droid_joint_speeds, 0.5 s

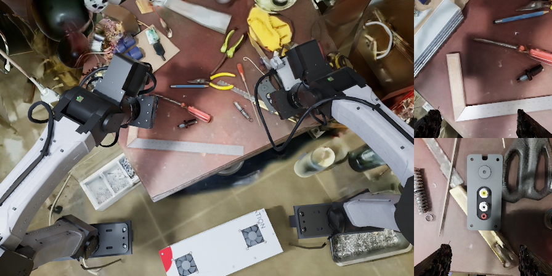R joints 20 85 55 -43 -1 -3, 293 -200 91, 28 12 -95, 39 -92 0, 54. L joints -33 82 68 -54 -5 -16, 281 145 162, 37 -12 -92, -28 -96 2, 60. Camera 8 17 898, 25 -2 -97, -9 -100 0

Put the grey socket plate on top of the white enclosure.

[0.02, 0.03, -0.01, 0.02, 0.00, 0.01, 0.43, 0.13, 1.08, 0.91, -0.08, -0.15, -0.56, 0.49]
